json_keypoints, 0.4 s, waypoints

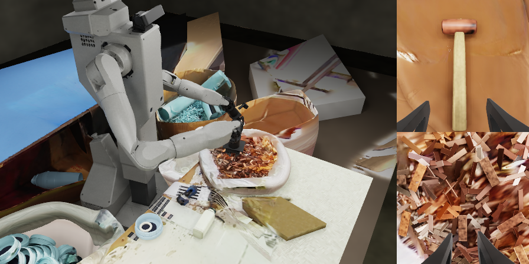R 557 -14 77, -8 29 -96, 100 7 -6, 26. L 449 611 -126, 43 35 -83, 64 -77 0, 59. Camera 886 -1454 1222, -28 78 -56, 94 34 0
{"right": {"points": [565.8, -47.9, 191.6, 533.8, -15.4, 78.3, 579.2, -12.0, 75.7]}, "left": {"points": [397.5, 568.7, -25.7, 473.8, 580.8, -125.6, 423.6, 641.7, -125.4]}}

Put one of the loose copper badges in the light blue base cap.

{"right": {"points": [562.7, -40.7, 167.7, 543.0, -7.7, 53.5, 562.9, -6.1, 52.3]}, "left": {"points": [397.3, 569.2, -25.6, 473.5, 580.3, -125.9, 423.2, 642.1, -125.7]}}
